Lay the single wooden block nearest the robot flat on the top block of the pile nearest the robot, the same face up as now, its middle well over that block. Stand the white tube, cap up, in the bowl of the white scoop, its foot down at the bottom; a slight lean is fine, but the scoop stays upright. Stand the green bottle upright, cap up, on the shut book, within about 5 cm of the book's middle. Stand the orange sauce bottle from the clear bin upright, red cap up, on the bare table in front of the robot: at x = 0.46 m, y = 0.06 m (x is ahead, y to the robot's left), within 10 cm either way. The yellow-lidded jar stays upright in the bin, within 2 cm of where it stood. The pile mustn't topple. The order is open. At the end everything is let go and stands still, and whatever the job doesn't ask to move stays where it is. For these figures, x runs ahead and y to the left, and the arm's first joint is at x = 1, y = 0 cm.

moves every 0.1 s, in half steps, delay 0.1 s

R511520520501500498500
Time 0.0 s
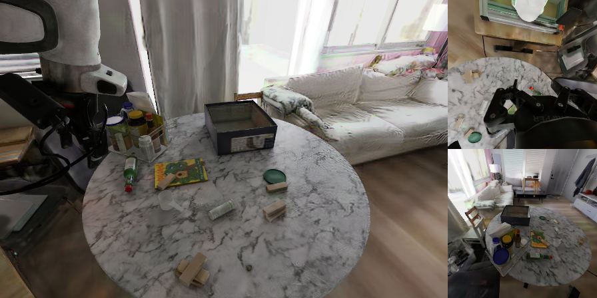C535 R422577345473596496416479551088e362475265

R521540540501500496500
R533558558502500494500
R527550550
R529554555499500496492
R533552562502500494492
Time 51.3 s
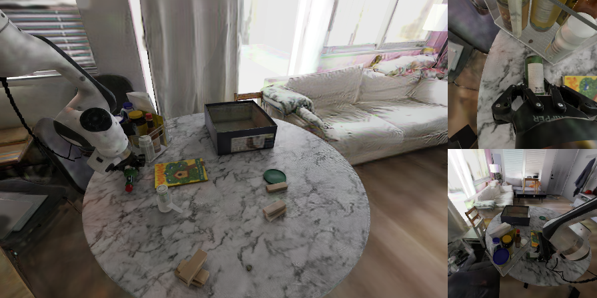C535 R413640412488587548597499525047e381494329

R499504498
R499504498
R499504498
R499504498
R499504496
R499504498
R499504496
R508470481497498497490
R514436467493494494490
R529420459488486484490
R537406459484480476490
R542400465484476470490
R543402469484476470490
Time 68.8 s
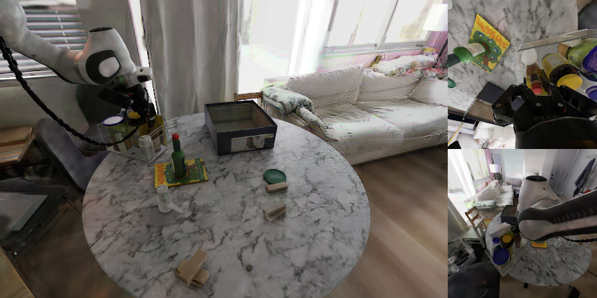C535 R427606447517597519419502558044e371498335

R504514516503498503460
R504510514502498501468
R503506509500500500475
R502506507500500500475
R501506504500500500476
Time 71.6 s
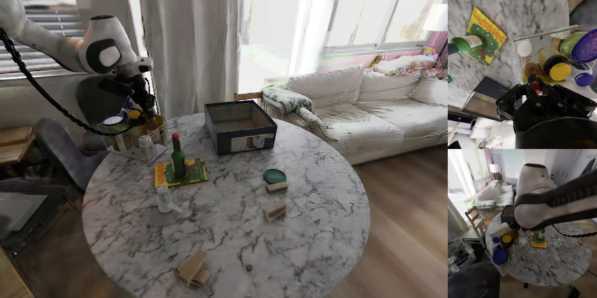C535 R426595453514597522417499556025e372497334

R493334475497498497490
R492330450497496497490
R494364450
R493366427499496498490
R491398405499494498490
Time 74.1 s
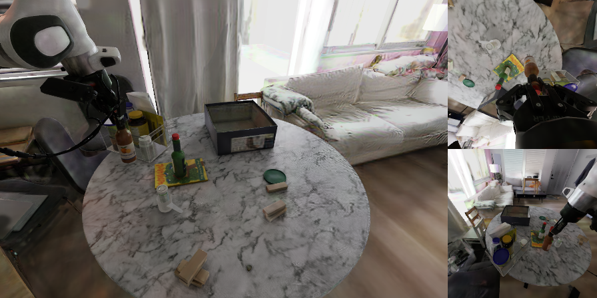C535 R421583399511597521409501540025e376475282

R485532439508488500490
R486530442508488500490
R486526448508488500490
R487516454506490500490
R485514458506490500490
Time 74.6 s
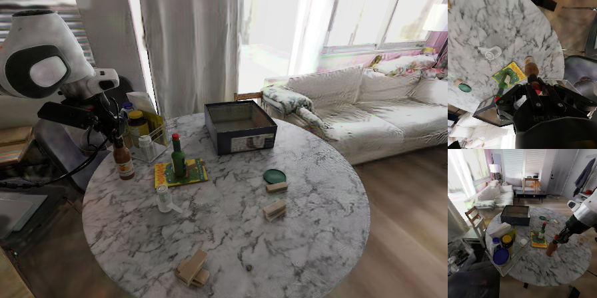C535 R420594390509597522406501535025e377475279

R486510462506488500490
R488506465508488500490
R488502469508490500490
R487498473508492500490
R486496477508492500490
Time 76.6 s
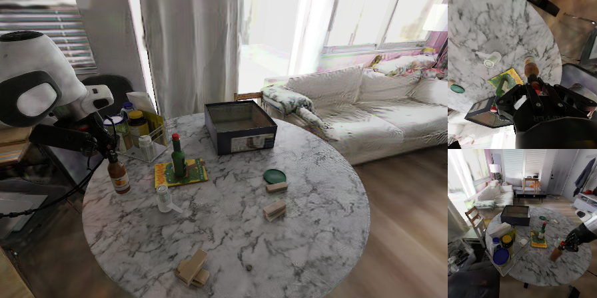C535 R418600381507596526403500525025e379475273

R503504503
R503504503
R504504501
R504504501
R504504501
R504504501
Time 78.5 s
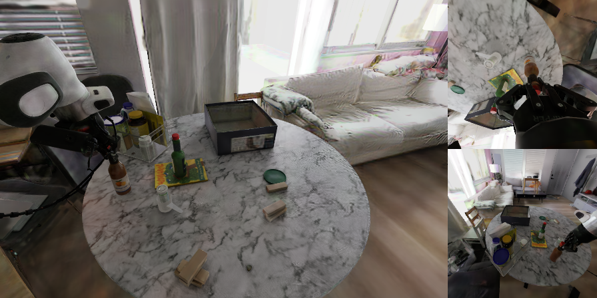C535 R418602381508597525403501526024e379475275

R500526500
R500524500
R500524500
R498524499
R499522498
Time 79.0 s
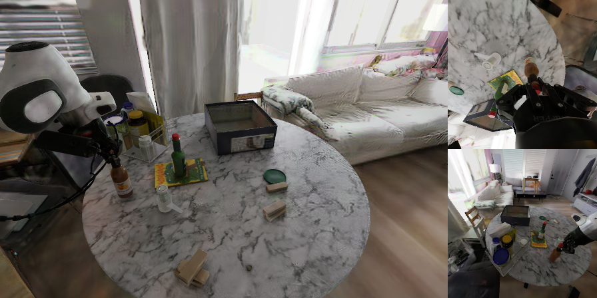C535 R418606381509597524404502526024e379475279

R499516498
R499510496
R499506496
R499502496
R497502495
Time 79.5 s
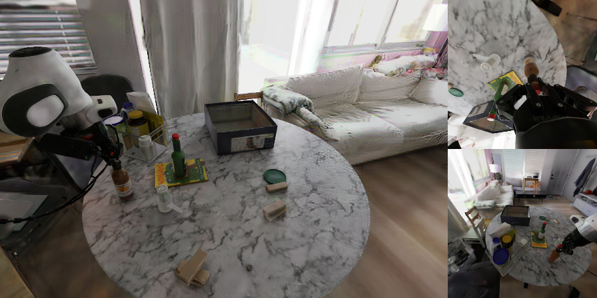C535 R418608382509597524404502527024e379475282

R497502495
R495502494
R497500497
R496498499
R498496499
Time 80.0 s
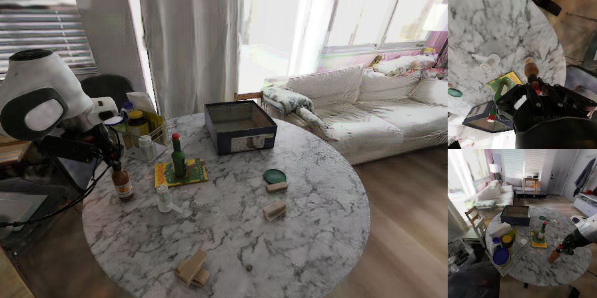C535 R418608381508597525404501526025e379475282

R498496499
R498496499
R498496499
R498496499502500501525
R498498499502500501525
R498498499500500500525
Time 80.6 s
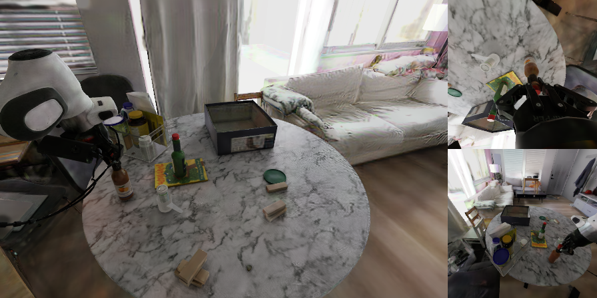C535 R418608381508596526403501526029e379475281

R499502496499500502517
R500506494498500501508
R500508494
R499506498
R498504499
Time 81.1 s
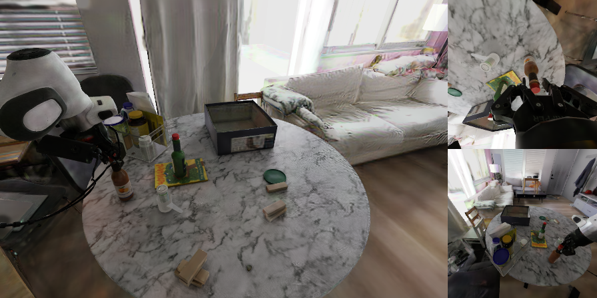C535 R418607381507596527403500526050e379475280

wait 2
R502504499
R502504499
R497462482
R493418467
R491376453
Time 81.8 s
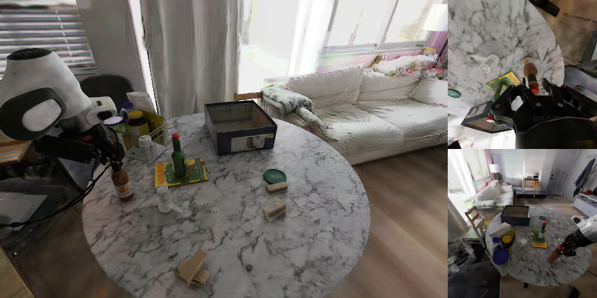C535 R417607380506597525403500525050e379475278

R490344445
R495374455505504497500
R497416468506504495500
R500462479504506495500
R500492485500506494500
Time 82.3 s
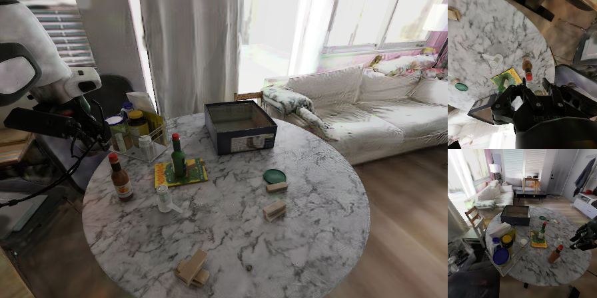C535 R416587374504596526403498524050e377478255

R503502489498506493500
R507502492498506493500
R508498494499504496500
R507498498
R504496499
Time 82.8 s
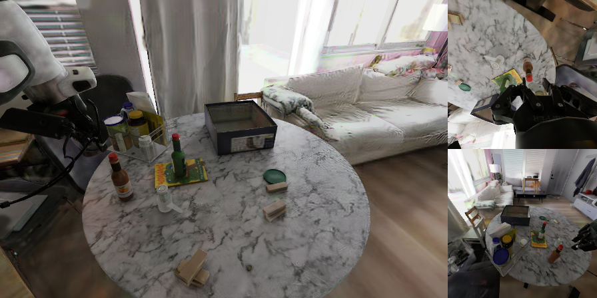C535 R415587373507597525403500526050e376478253

hold
hold
hold
hold
hold
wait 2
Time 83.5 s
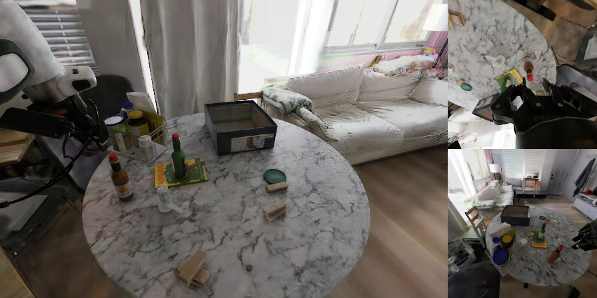C535 R416587373507596525404500526050e376478253

hold
hold
hold
hold
hold
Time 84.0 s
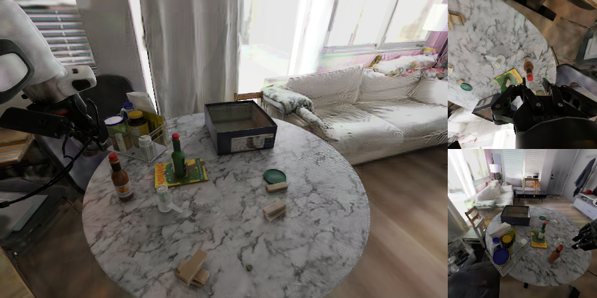C535 R416587373507596526404500526050e376479253

hold
hold
hold
hold
hold
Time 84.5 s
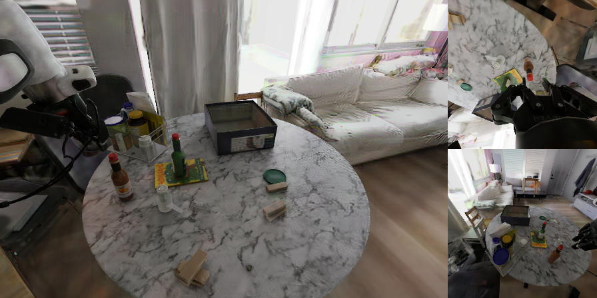C535 R416587373507596526404500526050e376479253

done
